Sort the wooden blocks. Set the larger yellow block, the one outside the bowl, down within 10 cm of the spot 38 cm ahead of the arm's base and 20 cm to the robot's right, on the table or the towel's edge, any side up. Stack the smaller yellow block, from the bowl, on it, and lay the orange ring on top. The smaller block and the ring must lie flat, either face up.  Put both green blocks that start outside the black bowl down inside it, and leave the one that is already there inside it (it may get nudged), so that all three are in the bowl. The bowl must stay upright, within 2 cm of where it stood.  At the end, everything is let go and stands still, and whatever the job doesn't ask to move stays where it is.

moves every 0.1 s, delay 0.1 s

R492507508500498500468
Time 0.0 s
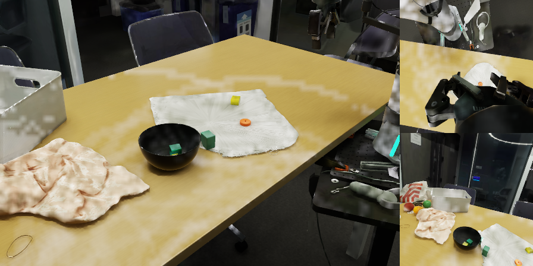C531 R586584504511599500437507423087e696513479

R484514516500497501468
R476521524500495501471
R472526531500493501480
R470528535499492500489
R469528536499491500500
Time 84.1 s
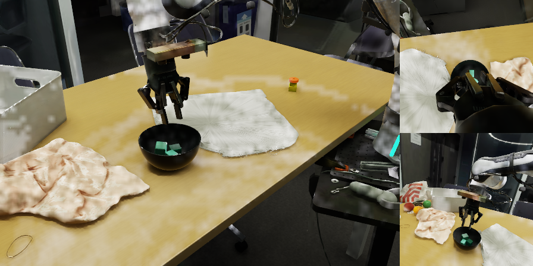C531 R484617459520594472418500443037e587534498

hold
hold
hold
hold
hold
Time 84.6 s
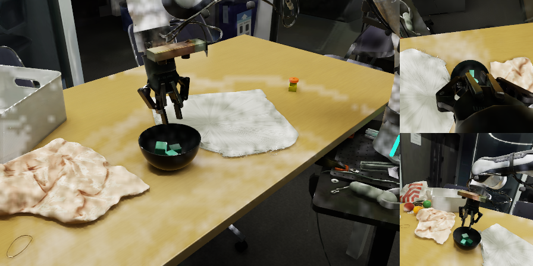C531 R484617459520594472418500443037e587534498

hold
hold
hold
hold
hold
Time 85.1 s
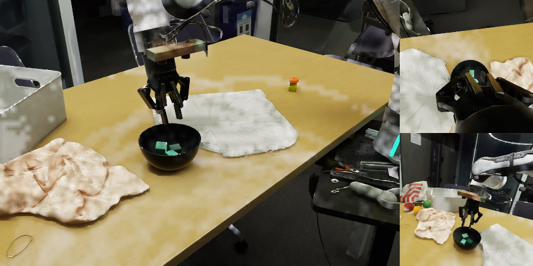C531 R484617459520594472418500443037e587534498

done
